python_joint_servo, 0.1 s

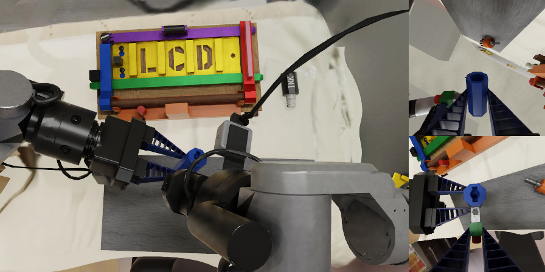R joints -63 -39 53 -126 -65 88 18, 270 10 175, 13 30 -95, -29 -90 -33, 20. L joints -54 47 -73 -62 159 70 2, 311 22 131, -29 -91 -31, 87 -12 -47, 32. Camera 304 1 749, 10 -3 -100, 0 -100 3
right.servo_j([-1.095, -0.688, 0.917, -2.201, -1.139, 1.540, 0.314])
right.gripper.move(0.020)
left.servo_j([-0.940, 0.812, -1.280, -1.075, 2.779, 1.223, 0.039])
left.gripper.move(0.032)

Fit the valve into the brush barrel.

right.servo_j([-1.090, -0.692, 0.917, -2.181, -1.137, 1.529, 0.296])
right.gripper.move(0.000)
left.servo_j([-0.941, 0.812, -1.280, -1.074, 2.779, 1.223, 0.039])
left.gripper.move(0.000)
